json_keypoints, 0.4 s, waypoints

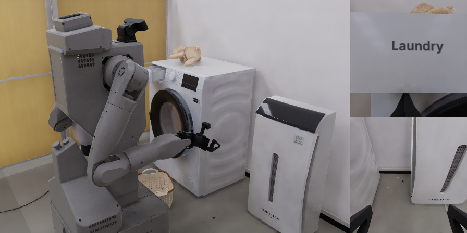R 445 -255 557, 94 -2 -35, -2 -100 0, 89. L 467 514 741, 95 -1 31, -1 -100 0, 0. Camera -671 -1415 1294, 56 75 -34, 80 -60 0
{"right": {"points": [333.2, -253.4, 599.8, 446.5, -200.8, 557.5, 444.4, -310.2, 557.3]}, "left": {"points": [352.6, 515.7, 703.6, 466.5, 504.4, 741.0, 466.8, 524.4, 741.0]}}

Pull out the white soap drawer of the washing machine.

{"left": {"points": [347.0, 516.4, 701.9, 459.9, 505.2, 742.3, 460.1, 525.2, 742.1]}}
